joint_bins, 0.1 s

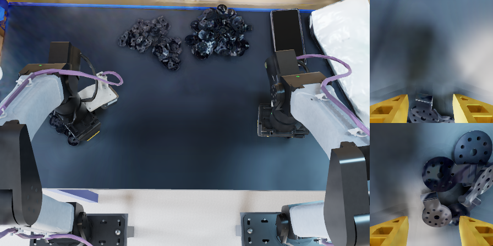R joints 7 89 45 -48 6 11, 226 -221 19, -1 -11 -99, -8 -99 11, 44. L joints 1 94 49 -47 -1 49, 245 235 13, -4 1 -100, -75 -66 2, 37. Camera 1 -4 854, 28 0 -96, -1 -100 0

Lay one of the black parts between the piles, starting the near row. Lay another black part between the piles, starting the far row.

128 128 128 128 128 128 119 128 128 128 128 128 128 99
